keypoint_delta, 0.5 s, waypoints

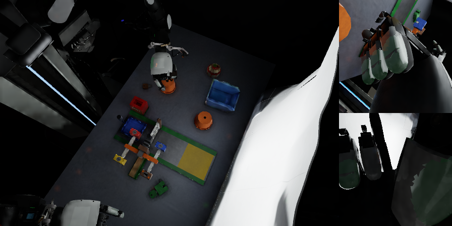R -205 677 -64, 29 90 32, -95 25 15, 95, tips 29 132 73, 30 10 82, 22 75 8, 38 73 -4, 53 71 -16. L -19 780 476, -15 99 -4, -7 -5 -100, 80, tips 22 -125 81, 23 -21 85, 19 -74 16, 36 -73 4, 52 -73 -8. Camera 850, 0 93 37, 100 0 0

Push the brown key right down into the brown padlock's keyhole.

L398510505600491484599496495t500500500i500499500
